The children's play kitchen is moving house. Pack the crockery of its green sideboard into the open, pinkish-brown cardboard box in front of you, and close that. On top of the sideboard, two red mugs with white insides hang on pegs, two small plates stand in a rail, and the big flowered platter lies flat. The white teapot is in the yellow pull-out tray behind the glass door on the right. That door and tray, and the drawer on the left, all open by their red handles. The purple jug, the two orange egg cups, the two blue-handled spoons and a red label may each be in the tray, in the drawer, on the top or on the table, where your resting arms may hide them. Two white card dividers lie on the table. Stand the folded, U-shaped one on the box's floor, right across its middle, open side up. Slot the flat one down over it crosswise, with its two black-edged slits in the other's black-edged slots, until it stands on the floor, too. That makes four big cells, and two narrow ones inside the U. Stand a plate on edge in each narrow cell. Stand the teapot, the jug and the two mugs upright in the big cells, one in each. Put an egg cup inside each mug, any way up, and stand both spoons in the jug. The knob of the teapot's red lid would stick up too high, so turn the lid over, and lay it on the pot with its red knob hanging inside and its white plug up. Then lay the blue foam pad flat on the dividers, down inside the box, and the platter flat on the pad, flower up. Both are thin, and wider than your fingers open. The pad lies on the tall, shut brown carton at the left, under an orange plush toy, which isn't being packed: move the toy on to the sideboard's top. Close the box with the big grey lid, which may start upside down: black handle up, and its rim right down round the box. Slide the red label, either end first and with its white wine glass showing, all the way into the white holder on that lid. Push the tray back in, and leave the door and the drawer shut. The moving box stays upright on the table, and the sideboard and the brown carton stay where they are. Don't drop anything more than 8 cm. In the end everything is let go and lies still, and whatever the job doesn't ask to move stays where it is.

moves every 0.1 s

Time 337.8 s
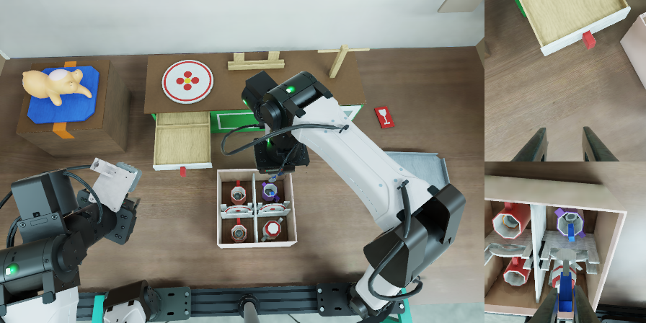C569 R522653303499599486600503509007 L448643286519584551592504460022

R502511502498499496500 L494493505498501498500
R502511503498500497500 L494493504498501498500
R502511503498500497500 L494492503498501498500
R502509502498500497500 L494492504499500499500
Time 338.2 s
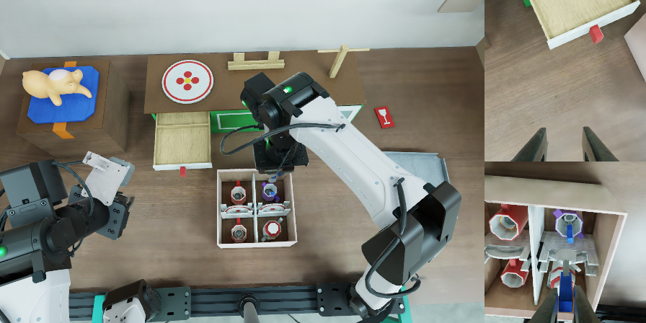C569 R522654303500599485600501509007 L445643287519587546593500462022

R502506502 L495493504499501499500
R502503501 L498493503
L500493502
L501492502503502499500
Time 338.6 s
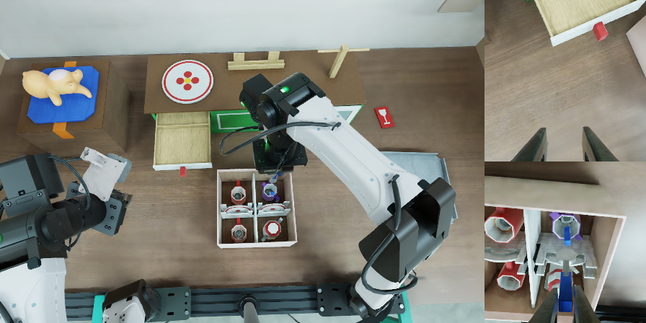C569 R522655303502599484600500509007 L444644287519588543593498463022

L501493501
L501493501
L502494501
L502495501
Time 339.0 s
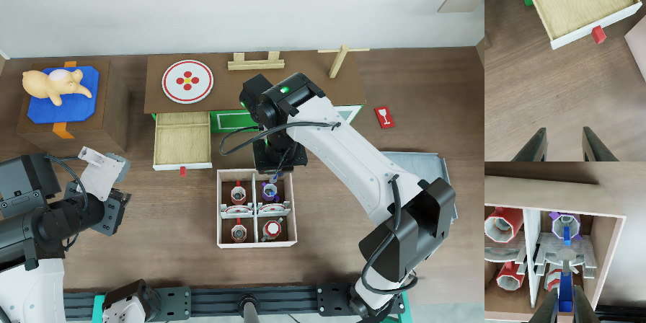C569 R522656303502599484600500509007 L444642288520587545592498461022

L501498500
hold
hold
hold
